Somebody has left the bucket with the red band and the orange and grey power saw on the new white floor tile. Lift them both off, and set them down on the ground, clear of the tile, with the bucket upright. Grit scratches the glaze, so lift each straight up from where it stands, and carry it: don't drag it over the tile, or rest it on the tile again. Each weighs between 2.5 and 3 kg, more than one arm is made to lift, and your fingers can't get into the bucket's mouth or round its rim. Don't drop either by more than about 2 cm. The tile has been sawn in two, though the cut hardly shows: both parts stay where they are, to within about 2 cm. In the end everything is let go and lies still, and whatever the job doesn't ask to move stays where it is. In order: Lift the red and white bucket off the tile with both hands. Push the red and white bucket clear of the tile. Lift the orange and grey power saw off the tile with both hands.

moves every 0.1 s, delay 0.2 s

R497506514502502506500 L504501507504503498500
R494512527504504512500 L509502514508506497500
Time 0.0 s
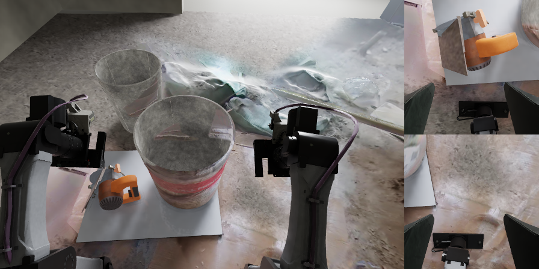C551 R556642326502588547600498499087 L419642333501588547600501497087

R491513529504504513500 L511501515509507496500
R489514530504506517500 L514497513512508495500
R488513534506507520500 L515494515515510494500
R490509527505506518500 L514493511513509495500
R488511528504506520500 L516494512513510494500
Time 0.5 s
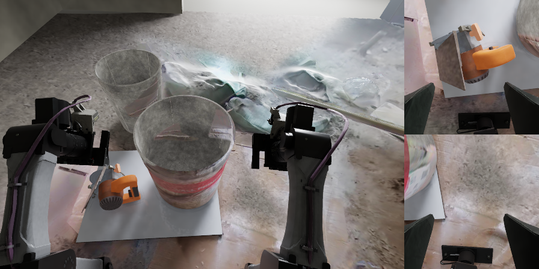C551 R554648338494584553599511495087 L420645340507583555600498491087

R486510533507507522500 L517494516515511493500
R488507525505506518500 L514494510511509494500
R487509522503505521500 L514493509512510494500
R488507529505505523500 L514492514515510494500
R488508534506506526500 L514492515518511493500
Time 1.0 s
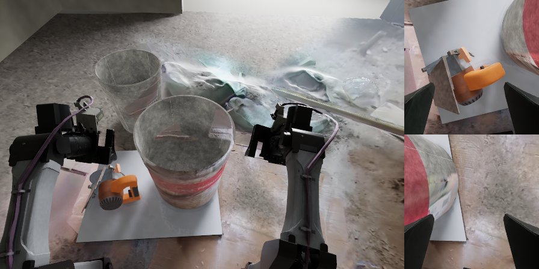C551 R551653349481578560595531490087 L425646346518574564598493480087

R486511532505505528500 L515493513518512492500
R484508528504504529500 L514493511518513492500
R484505526504503530500 L514492510518514493500
R484502524504502531500 L514492508518514493500
R485502521503502531500 L514491507519514493500
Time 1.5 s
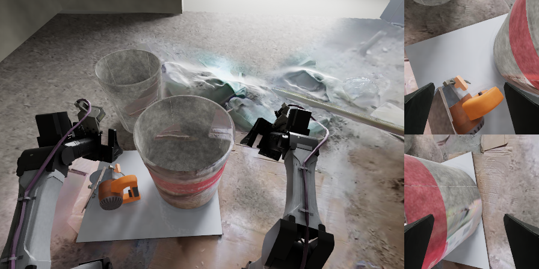C551 R548657364465562570581557489087 L428647354531556577594492467087

R485500517502500531500 L513491503519515493500
R486499514501499531500 L513492501519515494500
R487498511500497531500 L513493497519516495500
R487498508500496532500 L514494494519517495500
R488497504499494531500 L514495490519518496500
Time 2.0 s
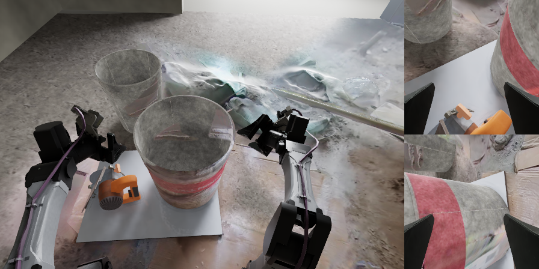C551 R544658375450540577558581496087 L430647358546532583588497453087

R488497499497493531500 L515496487519518497500
R489497496495491530500 L517498482519519497500
R490497493494490529500 L518500478518520498500
R491499490493490527500 L520505473515521499500
R493500488492489526500 L522507471513521500500
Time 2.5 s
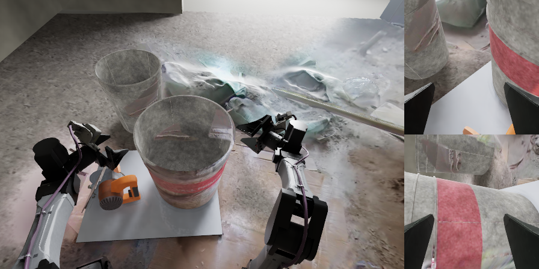C551 R541656378435514575530595508087 L433648357562506578577514438087

R495500488491490524500 L525508469512521502500
R498502488489491521500 L525509470509519502500
R499503490488493517500 L521509475506515502500
R501502493490495514500 L518508479503512501500
R502502495492496511500 L515507483502510501500
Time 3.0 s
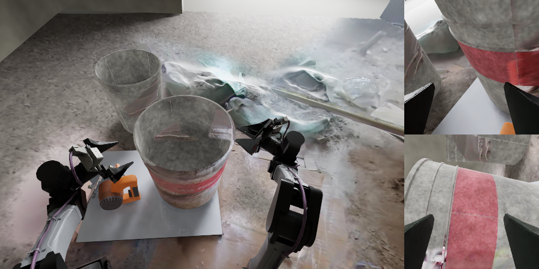C551 R538655375426497567506599511087 L441650347578494562561532427087

R503503496493497509500 L513506487501509500500
R504504497494498507500 L512505489501508500500
R504503498495499506500 L511505490499507500500
R504502498496499505500 L511504490499506500500
R504502498497499505500 L511503491501506501500
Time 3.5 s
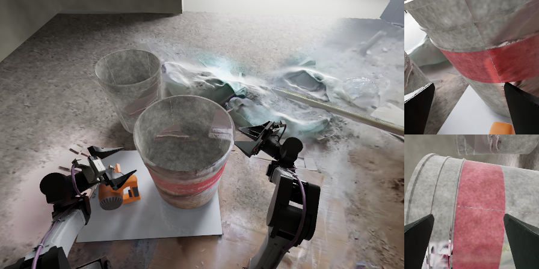C551 R537655373424492564497600508087 L444652343583492555554538424087

R504503499497499505500 L511502491502506501500
R505504500496500504500 L508502494501504500500
R505504500496500503500 L506502496499503499500
R504503500 L504501497498502499500
R504503500 L504500498
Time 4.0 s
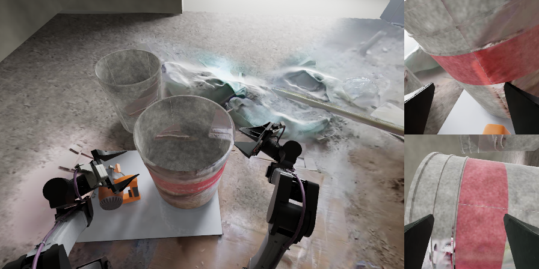C551 R537655373423490563492600506087 L446653340585492551550541423087

R504503500 L504500498
R504503500 L503500498
R504503501 L503499498
R504503501 L503499498
R503502501 L503499498
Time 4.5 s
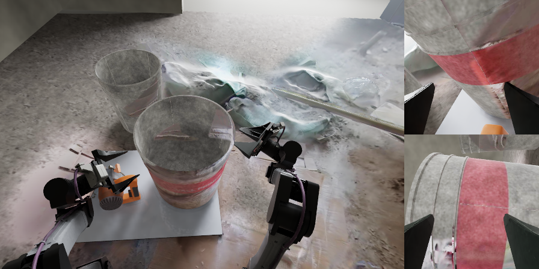C551 R538655373423490563492600505087 L447653340586492551550540423087

R503502500 L503499498
R503501500 L503499498
R503501500 L503499498
R502501500 L502499498
R502501501 L502499499
R502501501 L501499499
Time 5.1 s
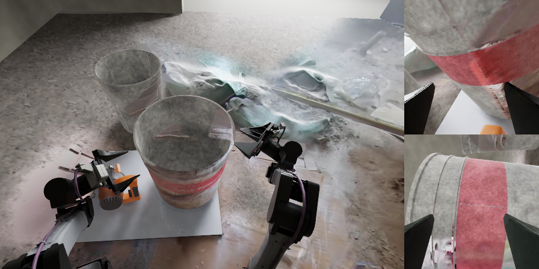C551 R538655373423490563492600505087 L447654340586492550549539422087

R502501500 L501499499
R502501500
R502501501
R502501501
R502501500
R502501500
R502501501
R502501501
R493501498500498500500 L507499502501505501500
R486501496500496500500 L512499504501509501500
R486501496500496500500 L510500505499508500500
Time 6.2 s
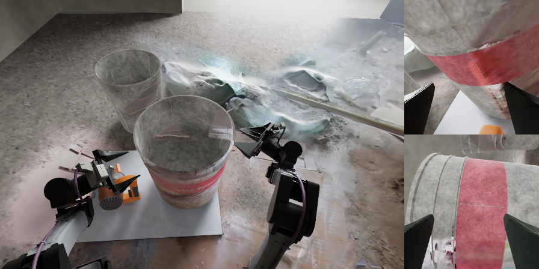C551 R538655373423490563492600505087 L448653340587492549548540422087

R483500495500495500500 L509497507498507499500
R483499495500495500500 L509493507500507500500
R483499495500495500500 L509493508500507500500
R485497496501496500500 L507494508500505500500
R486497496501497500500 L506494507500503500500
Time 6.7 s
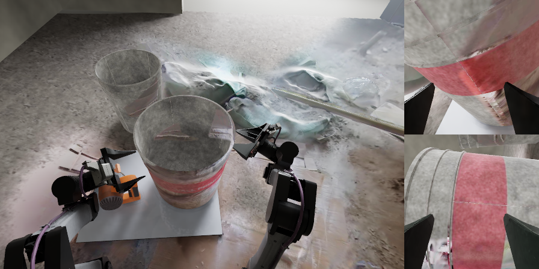C551 R533656371421491560491600504087 L453655341592492539538540417087

R488497496 L505494507
R489496497 L505493508
R489494497 L505491509505500501500
R490493497 L503487509507499501500
R491492498 L501486509507498501500
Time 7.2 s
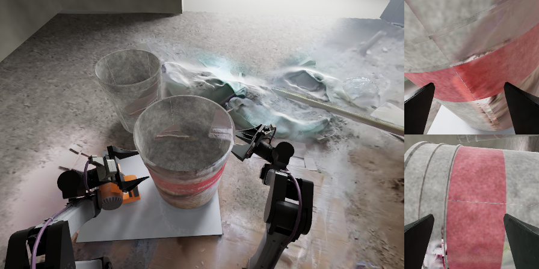C551 R530657370419491558491600502087 L456657341594494534534533412087

R494490499504500499500 L500487509506498501500
R496488499504501499500 L500487508507498501500
R496488500504501499500 L500487508507498501500
R496488500504501499500 L500487508507498501500
R496488499505501499500 L500487508507498500500
